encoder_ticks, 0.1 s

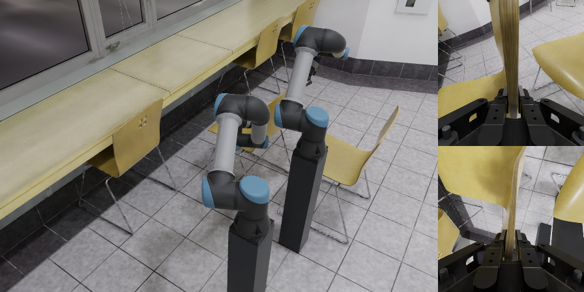R joints -258 -45 75 -79 -73 -4, 316 -809 40, 16 67 -72, -96 -6 -27, 12. L joints -243 -21 80 -205 -121 36, 375 -441 -38, -15 -87 -47, -92 30 -26, 11. Camera -466 1230 1249, 44 -65 -62, -83 -56 0
-888,1540,2899,1147,1219,2000,12,-720,1813,2953,-288,666,2461,11

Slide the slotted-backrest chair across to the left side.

-889,1538,2908,1140,1215,2002,0,-725,1812,2961,-293,665,2451,0
